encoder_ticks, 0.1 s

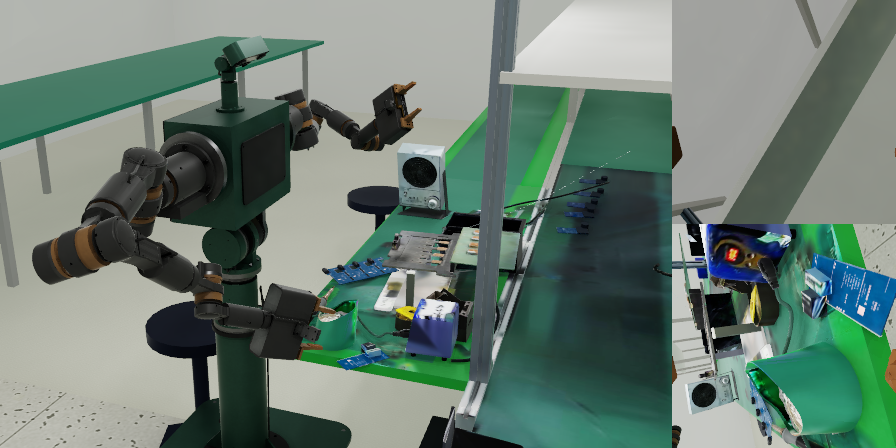R joints -18 18 129 132 99 30 -145, 348 -291 108, 51 76 -41, -23 -34 -91, 72. L joints -19 -19 43 -144 103 47 -93, 342 419 461, 71 -38 59, 36 -52 -78, 72. Camera 867 -1612 857, -33 88 -34, 94 35 0
1839,2254,3513,3555,3173,2392,400,72,1837,1827,2541,412,3223,2580,992,72

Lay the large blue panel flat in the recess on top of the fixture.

1839,2254,3513,3555,3173,2392,400,72,1969,1839,2475,410,3306,2524,963,72
